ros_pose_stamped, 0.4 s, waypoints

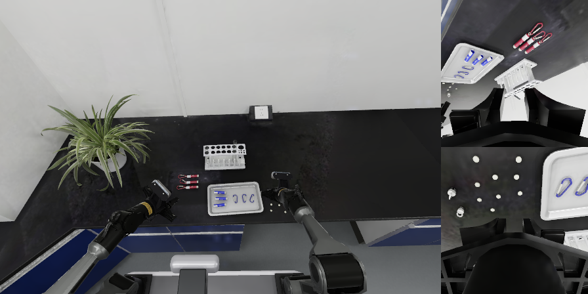R 341 -284 103, 51 -1 -86, 8 100 4, 23. L 285 156 203, 66 -39 -65, 65 72 23, 26. Camera -56 -58 921, 63 2 -77, 0 -100 -3
right_pose: {position: {x: 0.3411, y: -0.2838, z: 0.1032}, orientation: {x: 0.045, y: 0.963, z: 0.008, w: 0.265}}
right_gripper: {position: 0.0229}
left_pose: {position: {x: 0.2852, y: 0.1557, z: 0.2029}, orientation: {x: 0.372, y: 0.828, z: -0.047, w: 0.418}}
left_gripper: {position: 0.0264}

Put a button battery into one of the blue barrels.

right_pose: {position: {x: 0.3902, y: -0.2792, z: 0.0562}, orientation: {x: 0.053, y: 0.980, z: 0.000, w: 0.194}}
right_gripper: {position: 0.0225}
left_pose: {position: {x: 0.3272, y: 0.0643, z: 0.1713}, orientation: {x: 0.513, y: 0.783, z: -0.098, w: 0.338}}
left_gripper: {position: 0.0256}
